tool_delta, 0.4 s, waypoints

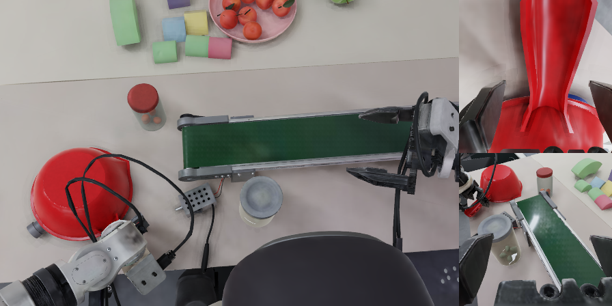R 186 516 185, -91 35 23, 29 12 95, 85. L -194 700 74, -29 95 13, -75 -14 -64, 69. Camera 730, 0 95 32, 100 0 0

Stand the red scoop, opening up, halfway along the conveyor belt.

R500500500 L500500506500500500431
